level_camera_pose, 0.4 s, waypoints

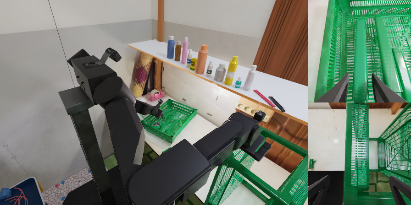R 323 460 395, 40 86 30, 60 0 -80, 99. L 49 825 1034, 46 72 53, 75 0 -66, 38. Camera 900, 0 56 83, 100 0 0
R581615349540586530560500420099 L512706508546572553575500434038

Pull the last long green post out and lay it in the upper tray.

R581615349540586530560500420100 L511704508545572553576500435042
